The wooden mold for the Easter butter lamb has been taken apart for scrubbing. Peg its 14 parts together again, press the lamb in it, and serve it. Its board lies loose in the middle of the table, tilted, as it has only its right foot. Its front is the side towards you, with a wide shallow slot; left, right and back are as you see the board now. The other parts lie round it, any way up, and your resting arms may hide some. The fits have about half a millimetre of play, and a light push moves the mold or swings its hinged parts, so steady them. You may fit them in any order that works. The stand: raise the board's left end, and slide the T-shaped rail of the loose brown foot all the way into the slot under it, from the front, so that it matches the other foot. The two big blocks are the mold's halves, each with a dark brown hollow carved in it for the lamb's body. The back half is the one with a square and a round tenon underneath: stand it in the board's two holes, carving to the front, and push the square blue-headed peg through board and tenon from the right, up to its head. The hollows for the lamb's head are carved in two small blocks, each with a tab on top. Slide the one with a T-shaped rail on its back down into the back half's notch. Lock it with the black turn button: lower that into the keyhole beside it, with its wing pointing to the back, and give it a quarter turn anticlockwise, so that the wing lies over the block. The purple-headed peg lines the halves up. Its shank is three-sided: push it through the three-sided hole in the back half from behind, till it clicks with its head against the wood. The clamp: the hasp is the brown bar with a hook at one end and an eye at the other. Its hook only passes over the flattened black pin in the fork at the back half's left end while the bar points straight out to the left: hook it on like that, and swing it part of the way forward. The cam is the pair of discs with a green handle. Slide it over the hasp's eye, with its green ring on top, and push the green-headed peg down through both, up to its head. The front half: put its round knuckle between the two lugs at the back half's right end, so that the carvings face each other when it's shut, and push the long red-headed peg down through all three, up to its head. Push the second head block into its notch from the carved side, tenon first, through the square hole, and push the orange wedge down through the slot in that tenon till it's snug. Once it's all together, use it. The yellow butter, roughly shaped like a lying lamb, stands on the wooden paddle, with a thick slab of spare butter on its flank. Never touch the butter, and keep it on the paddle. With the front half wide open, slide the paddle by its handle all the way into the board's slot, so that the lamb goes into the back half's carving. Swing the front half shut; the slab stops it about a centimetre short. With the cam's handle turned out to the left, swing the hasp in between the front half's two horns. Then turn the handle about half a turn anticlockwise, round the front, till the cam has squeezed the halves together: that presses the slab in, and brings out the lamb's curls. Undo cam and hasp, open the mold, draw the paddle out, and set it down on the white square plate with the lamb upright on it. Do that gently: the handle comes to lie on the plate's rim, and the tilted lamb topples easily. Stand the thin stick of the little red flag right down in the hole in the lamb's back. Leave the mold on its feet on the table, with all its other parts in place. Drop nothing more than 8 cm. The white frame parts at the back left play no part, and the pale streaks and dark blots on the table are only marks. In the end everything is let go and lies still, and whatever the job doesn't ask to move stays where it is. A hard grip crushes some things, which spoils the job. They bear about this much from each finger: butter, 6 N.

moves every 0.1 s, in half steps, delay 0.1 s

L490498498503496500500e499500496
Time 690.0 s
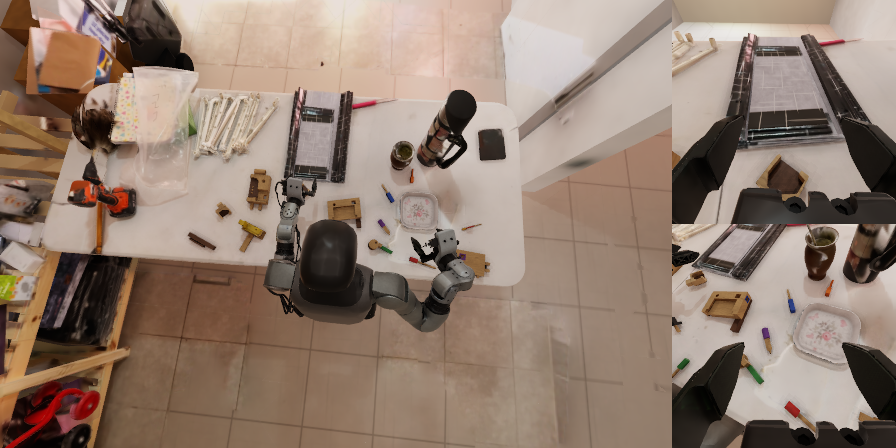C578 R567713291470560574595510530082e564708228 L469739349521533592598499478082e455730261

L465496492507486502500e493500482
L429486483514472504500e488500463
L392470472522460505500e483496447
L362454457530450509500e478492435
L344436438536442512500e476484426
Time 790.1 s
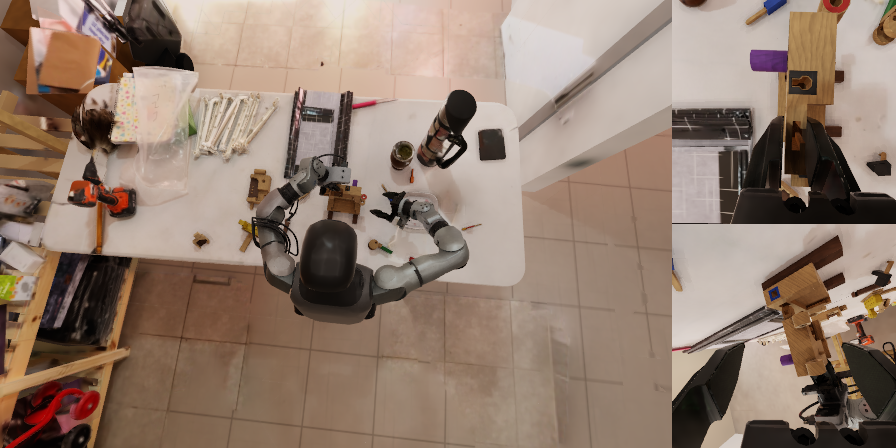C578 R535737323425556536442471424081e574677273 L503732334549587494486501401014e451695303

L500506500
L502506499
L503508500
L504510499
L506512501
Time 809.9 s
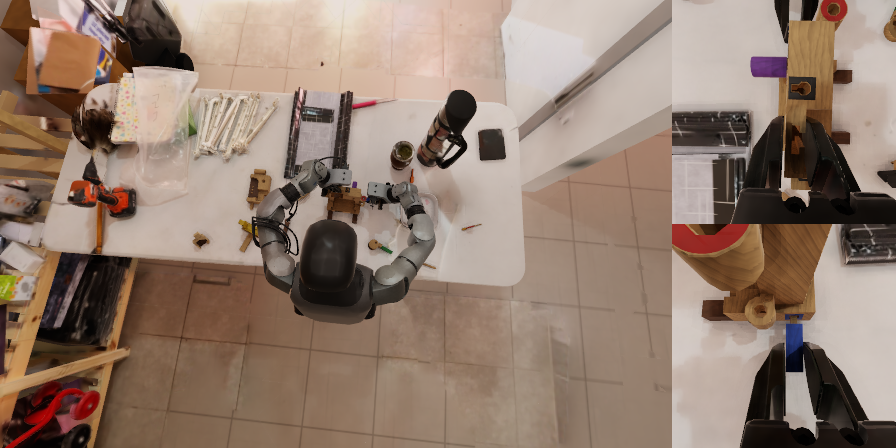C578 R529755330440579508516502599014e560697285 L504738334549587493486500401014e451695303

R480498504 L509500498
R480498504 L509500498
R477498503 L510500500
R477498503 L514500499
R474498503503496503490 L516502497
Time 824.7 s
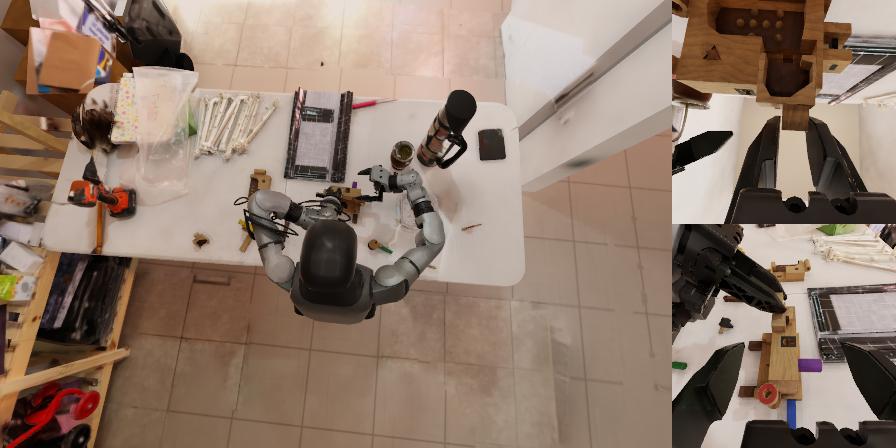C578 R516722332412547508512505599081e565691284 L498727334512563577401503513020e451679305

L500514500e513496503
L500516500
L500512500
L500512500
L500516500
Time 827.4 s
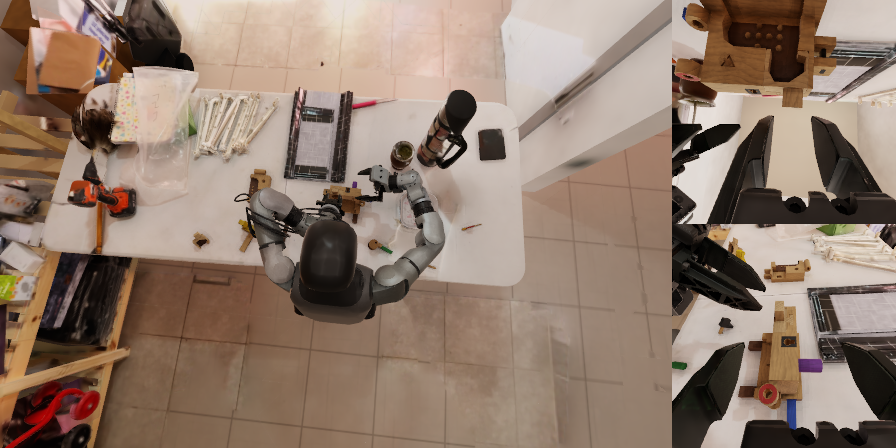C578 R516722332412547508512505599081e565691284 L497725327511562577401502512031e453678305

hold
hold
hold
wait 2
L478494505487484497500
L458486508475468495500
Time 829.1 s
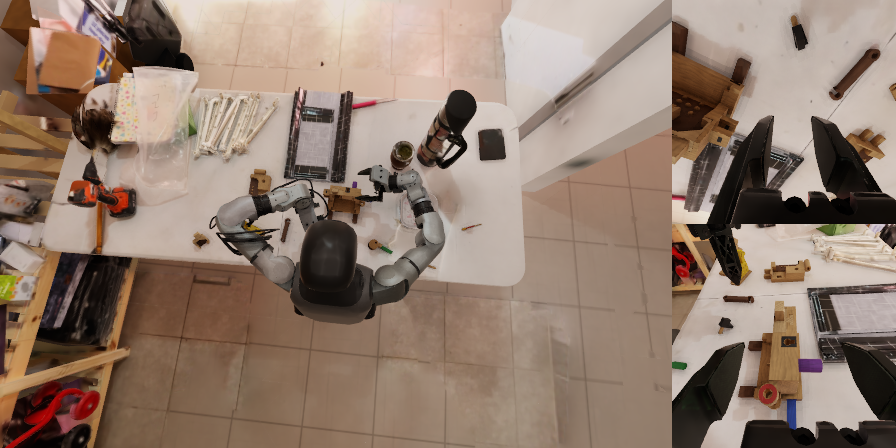C578 R516722332412547508512505599081e565691284 L473733311501600494406499465031e432674293

L489552455434468466500
L494552467440462464500
L500550487454460465500
L505546503465462466500
L508524509482474478500
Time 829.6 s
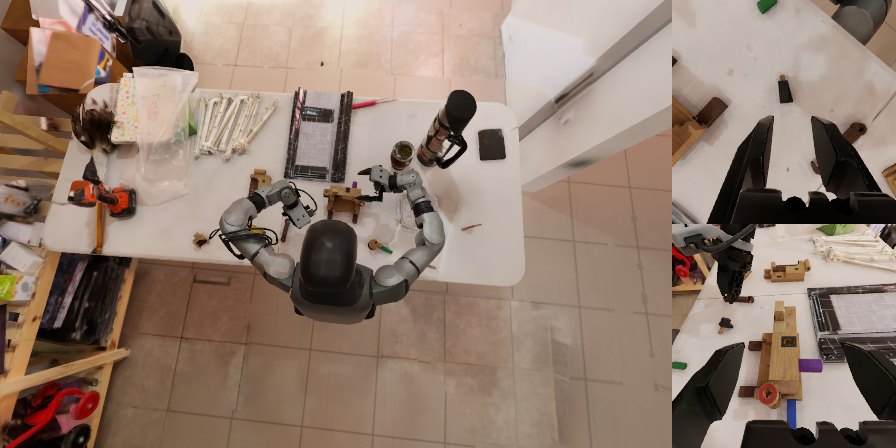C578 R516722332412547508512505599081e565691284 L471746303530584455417499444031e431683293

L505506509493486488500
L504496505499494496500
hold
hold
hold
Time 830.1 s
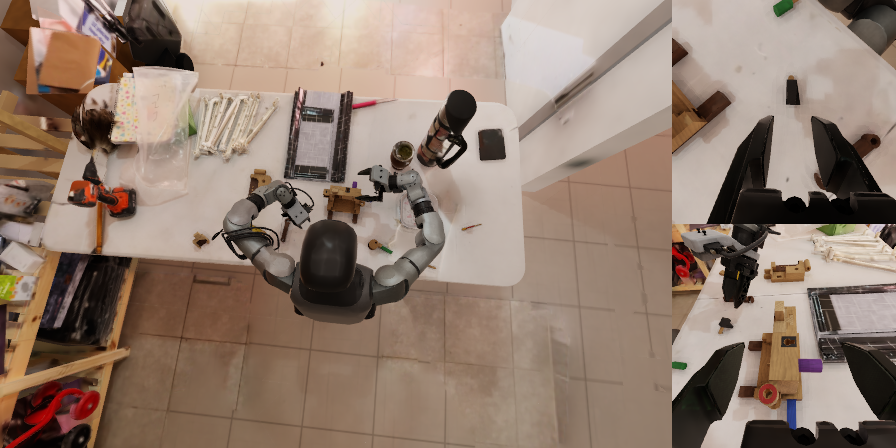C578 R516722332412547508512505599081e565691284 L471748304538580454422502438031e432687293

L509514492495496497500
L516530485495496497500
L521542475496496498500
L520546474
L515540475
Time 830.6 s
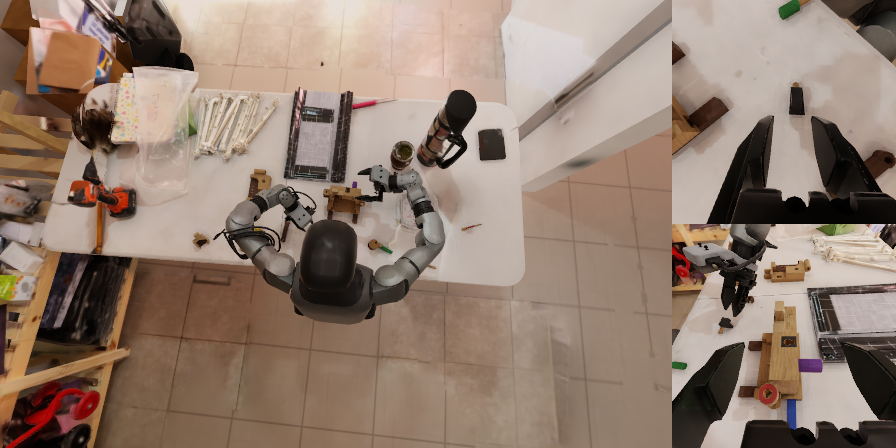C578 R516722332412547508512505599081e565691284 L475752301542578454424502435031e432690293

L512530480
L506518488
L502512490
L501508492
L499506493
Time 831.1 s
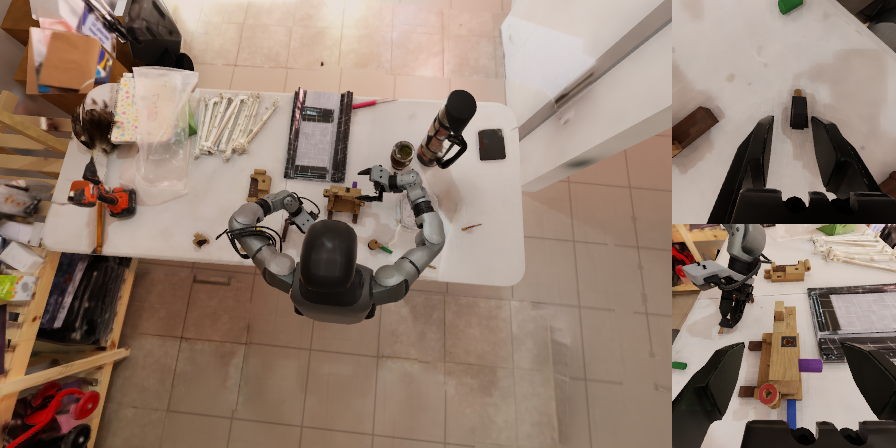C578 R516722332412547508512505599081e565691284 L477757299542578454424502435031e433692294

L499504493498502501469
L499504493497502500469
L499504493497502500482
L498504494498502501491
L497504497498500501491
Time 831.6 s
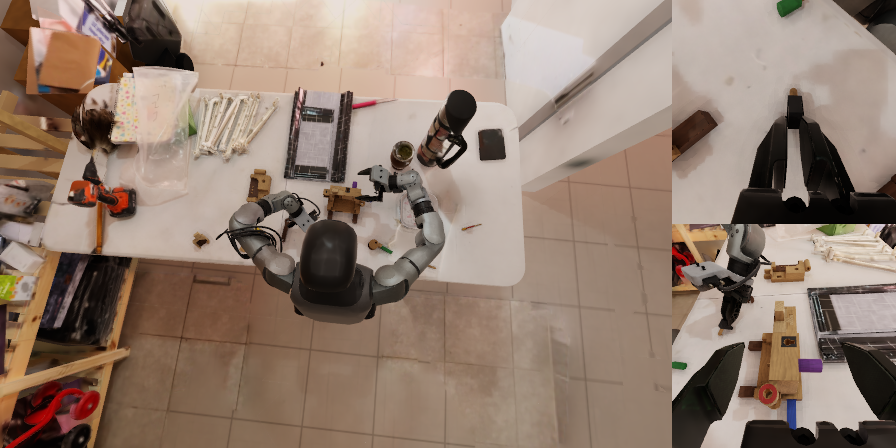C578 R516722332412547508512505599081e565691284 L477757298542578453424502435009e434692294

L497504497498500501491
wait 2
L499502498
L499502498
L497504497
L497502497
L499502498
L499504498
R527504499487516506460 L496464501
R552510497472530513460 L494426502
R562512494459542523462 L509434514511500504491
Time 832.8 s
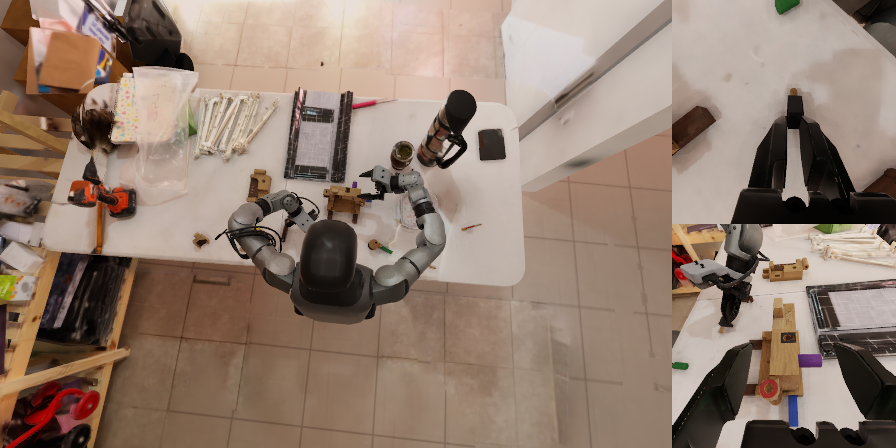C578 R519723332412546511517510598058e566691282 L476754299540579454424501435010e433691294

R557510495456548531481 L522470524523500510491
R549508494452550536493 L517466543532514510491
R539504494453548541500 L505440557536528509491
R531502493453546543500 L515410570541542506491
R526502491452546546500 L528396573543550506491
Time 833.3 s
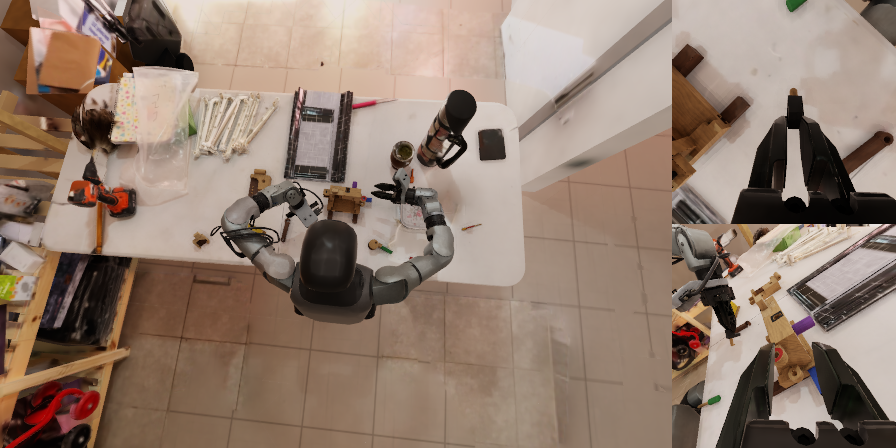C578 R530726331410532530543548576030e571693274 L477743307530589465418506444010e433681295

R520502486451542547500 L549392571544556503491
R513502484452540549500 L563394565542556502491
R506506479451534550500 L584404556541556500491
R503508475450532553500e502534458 L594412553541554500491
R495514468449526554500e496544454 L602448562546546506491
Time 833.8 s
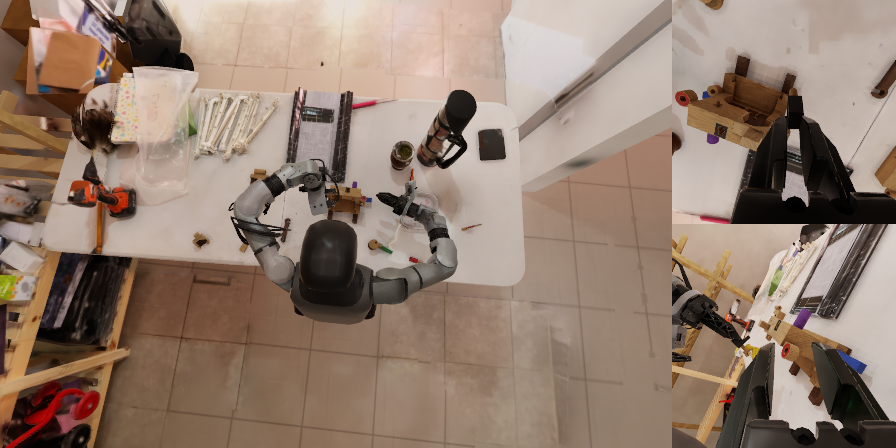C578 R534729327414516549537586537030e573697266 L490723319514598484402512487010e445673301

R487516462451522557500 L600478576551538512491
R483518463459516551500 L579502572547522513491
R480524462465512546500 L557510567542510510491e578490498
R485516476479506528500 L527502545527500504491e537486495
R497508487489504512500 L506496526514498501491
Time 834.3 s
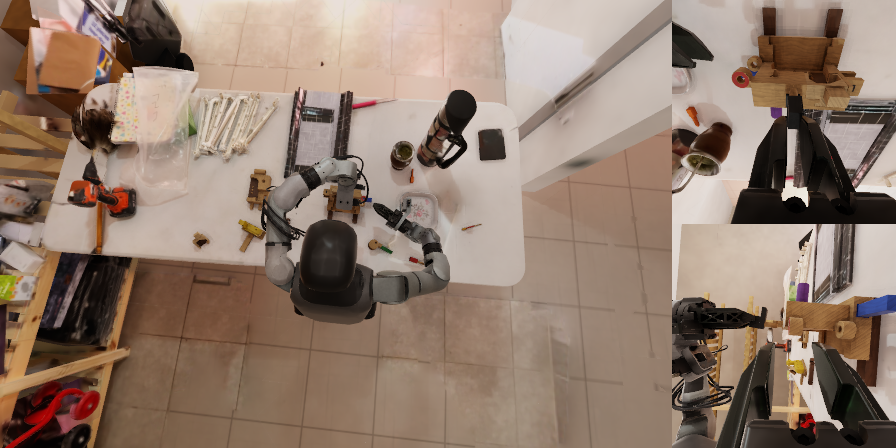C578 R531733320418502558506600504030e572705258 L509722330505599510401503514010e466672305

R503502495 L497492513
R499504493 L501488507
R498504494 L502488506
R498504491 L502488506
R499504493 L501490504
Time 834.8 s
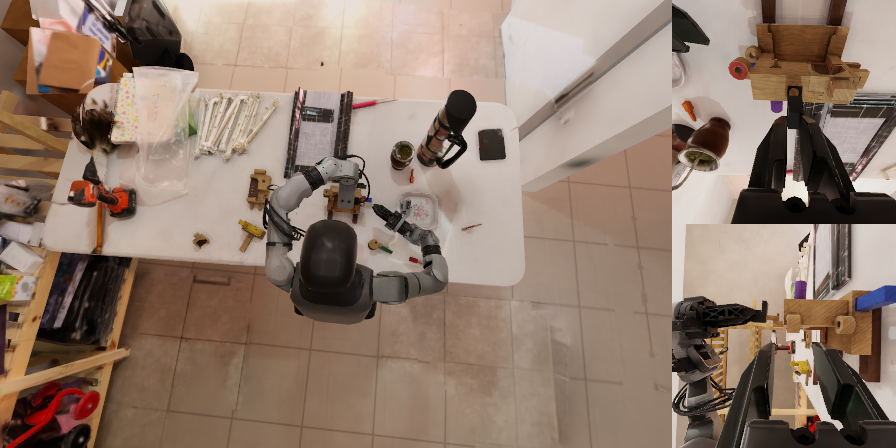C578 R531734319419501559501600500030e571706257 L510723333504599514401502513010e468671305

R499502496 L501494504
L501496502
hold
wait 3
R486498514
R473498527
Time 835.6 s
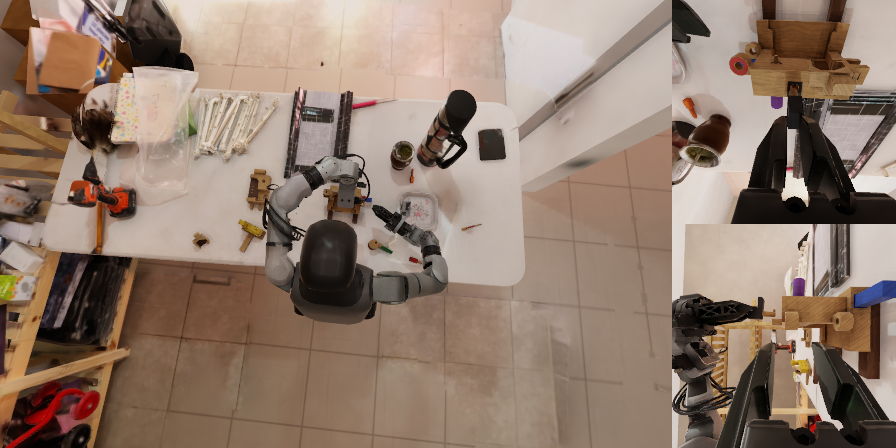C578 R531734319419501559501600499030e571707257 L510722333504599515401502513010e468671305

R463496537
R464496542
R471496534e472528513
R479496528e472526507
R490500516
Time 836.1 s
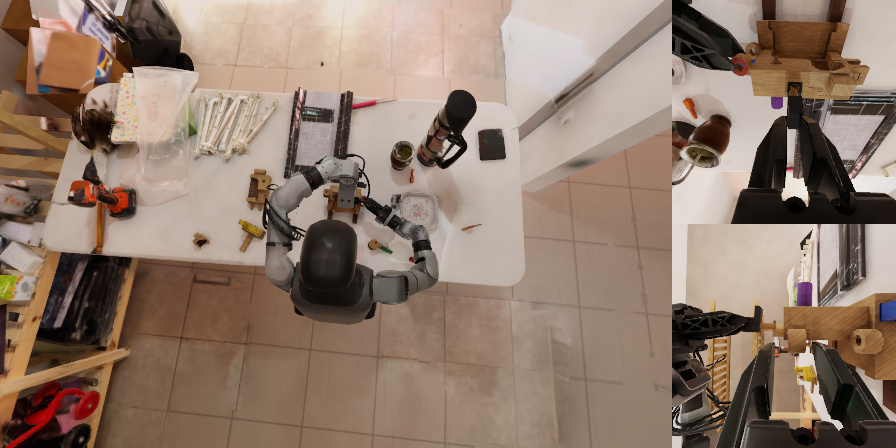C578 R522733325420499559498600499030e566711261 L510722333504599515401502513010e468671305

R498506507501502492500
R498506504502500493500
R497502503
R497504503502498496471
R498502501502498496471
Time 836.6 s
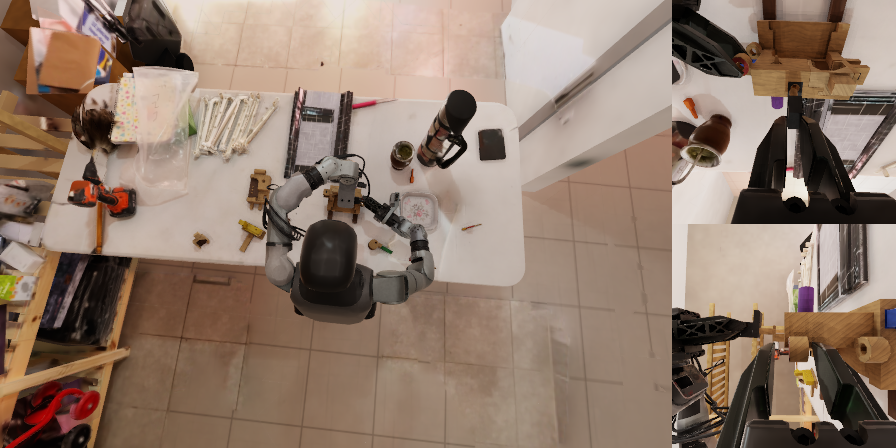C578 R521734327420500560499600499022e564713261 L510722333504599515401502513010e468671305

R497502500502498496485
R496498501503498497486
R497498503502500499486
R498498501502500499486
hold
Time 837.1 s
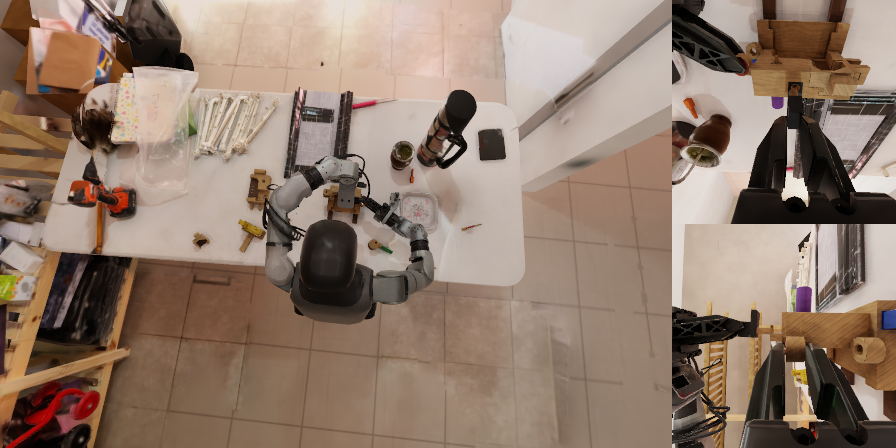C578 R521734327420501560501600499014e564713261 L510722333504599515401502513010e468671305

hold
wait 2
L497504503
L493508503503500497491
L493508503
L494508499
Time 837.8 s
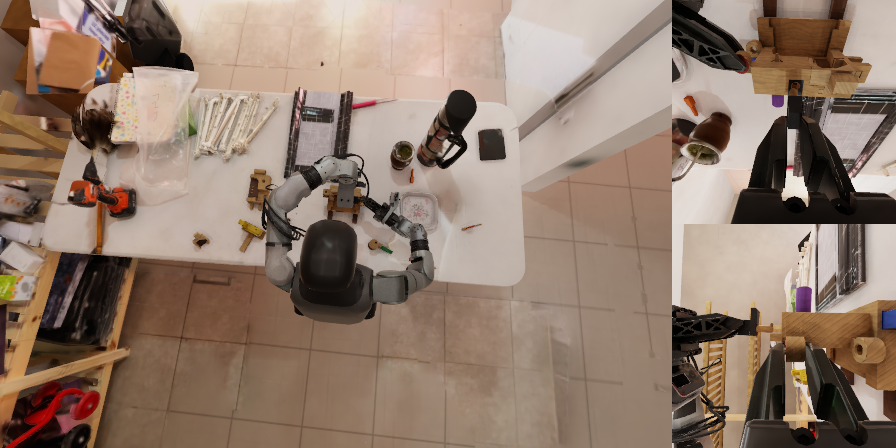C578 R521734327420501560501600500014e564713261 L509722334505599516401503513010e467671305

L497508497
L497508497
L497508500
L497508500
L497506500
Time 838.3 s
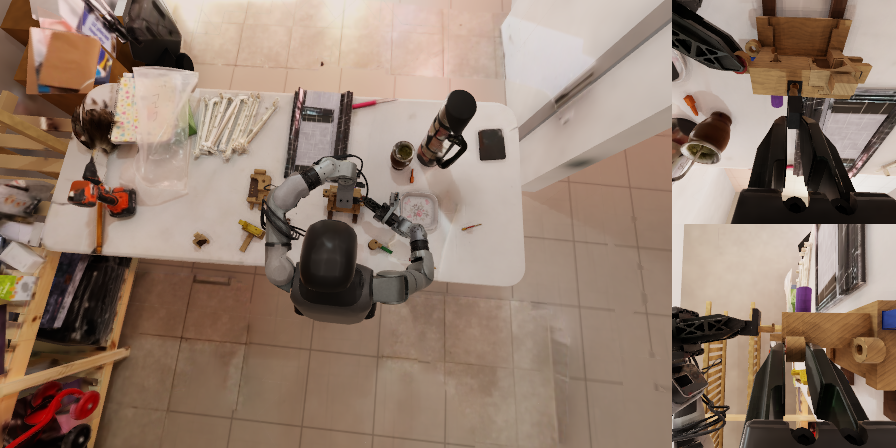C578 R521734327420501560501600500014e564713261 L509722334506598517401504513010e466671305

hold
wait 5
L502500499501500502491
hold
L500502500
L500504500
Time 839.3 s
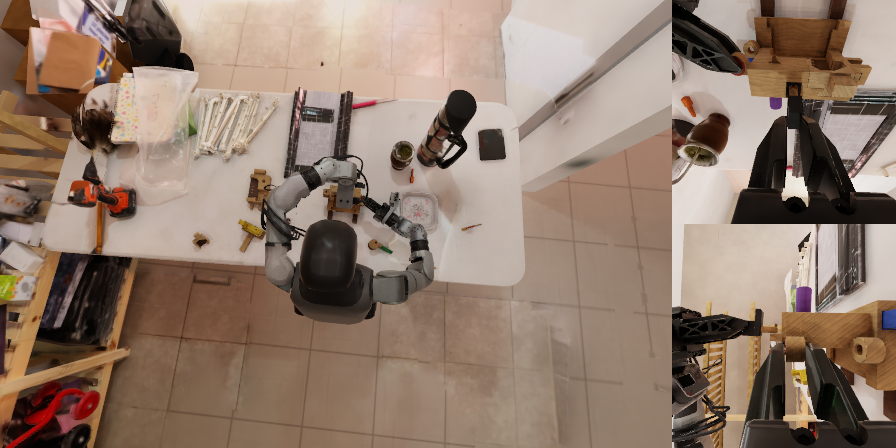C578 R521734327420501560501600500014e564713261 L509723334505598517401503513010e467671305

L500506500
L502508499
L502508499
L502508499
L503510500
